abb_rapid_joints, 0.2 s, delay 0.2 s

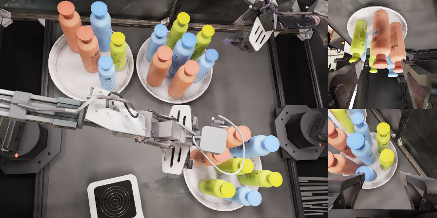R joints -35 -8 10 0 54 0, 254 -122 258, 31 46 -83, 83 -56 0, 65. L joints -9 -4 14 1 40 1, -58 13 247, -12 -63 -77, 98 -20 0, 65. Camera -109 192 846, 23 -18 -96, -5 -98 17
T_ROB_R: MoveAbsJ [-34.7,-7.7,9.7,-0.3,54.5,-0.1], vmax, fine, tool0;
T_ROB_R: g_MoveTo 65.2;
T_ROB_L: MoveAbsJ [-8.8,-4.4,14.1,0.7,40.1,1.5], vmax, fine, tool0;
T_ROB_L: g_MoveTo 64.5;

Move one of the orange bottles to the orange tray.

T_ROB_R: g_MoveTo 65.5;
T_ROB_L: MoveAbsJ [-8.9,-2.8,13.4,0.1,39.6,1.8], vmax, fine, tool0;
T_ROB_L: g_MoveTo 66.0;
